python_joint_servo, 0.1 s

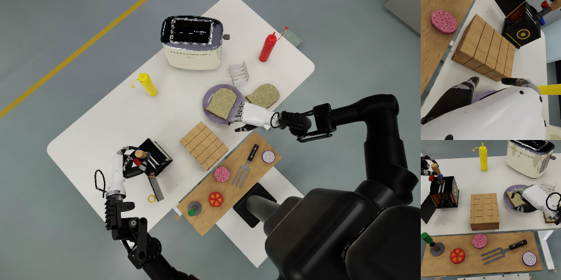R joints 50 -45 5 100 -105 -38 -15, 428 -101 138, 29 74 -60, 77 20 61, 35, tips -21 113 186, -22 168 203, -34 117 152, -55 123 145, -76 129 139. L joints -55 32 -55 -50 76 -35 1, 580 213 210, 0 -89 -46, 100 0 0, 42, tips 20 126 171, 22 202 183, 30 145 130, 52 150 125, 74 154 119. Camera 347 99 953, 13 -12 -98, -71 -71 0
right.servo_j([0.866, -0.794, 0.081, 1.747, -1.826, -0.661, -0.269])
right.gripper.move(0.035)
right.move_thumb(-0.021, 0.113, 0.186)
right.move_index(-0.022, 0.168, 0.203)
right.move_middle(-0.034, 0.117, 0.152)
right.move_ring(-0.055, 0.123, 0.145)
right.move_little(-0.076, 0.129, 0.139)
left.servo_j([-0.963, 0.557, -0.953, -0.872, 1.325, -0.602, 0.009])
left.gripper.move(0.042)
left.move_thumb(0.020, 0.126, 0.171)
left.move_index(0.022, 0.202, 0.183)
left.move_middle(0.030, 0.145, 0.130)
left.move_ring(0.052, 0.150, 0.125)
left.move_little(0.074, 0.154, 0.119)

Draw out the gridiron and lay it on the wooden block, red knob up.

right.gripper.move(0.031)
right.move_index(-0.022, 0.169, 0.203)
left.servo_j([-0.958, 0.559, -0.960, -0.887, 1.317, -0.596, 0.030])
left.gripper.move(0.001)
left.move_thumb(0.020, 0.133, 0.171)
left.move_index(0.022, 0.193, 0.183)
